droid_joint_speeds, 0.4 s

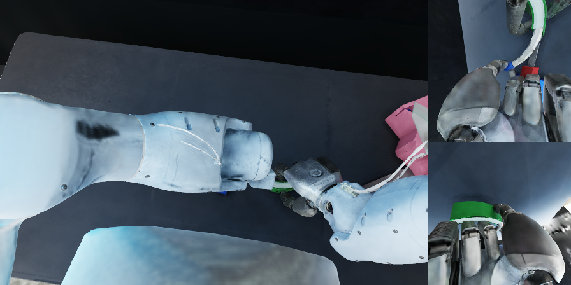R joints 122 -20 -85 115 -66 -49 -22, 360 -159 33, 3 17 -98, -100 -7 -5, 16, tips -50 -82 195, -47 -103 195, -27 -76 98, -7 -80 92, 11 -87 83. L joints 109 3 -44 82 82 -54 -14, 423 -77 54, 26 -64 -73, -32 65 -69, 11, tips -43 87 192, -44 107 194, -22 76 100, -3 78 94, 16 85 83. Camera 201 -15 773, 33 2 -94, 5 -100 0

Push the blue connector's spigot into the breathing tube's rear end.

[0.00, 0.00, 0.00, 0.00, 0.00, 0.00, 0.00, 1.00, 0.000, 0.000, 0.000, 0.000, 0.000, 0.000, 0.000, 0.000, 0.000, 0.000, 0.000, 0.000, 0.000, 0.000, 0.000, 0.00, 0.00, 0.00, 0.00, 0.00, 0.00, 0.00, 0.75, -0.007, -0.012, 0.006, -0.003, 0.007, 0.003, 0.000, 0.000, 0.000, 0.000, 0.000, 0.000, 0.000, 0.000, 0.000]
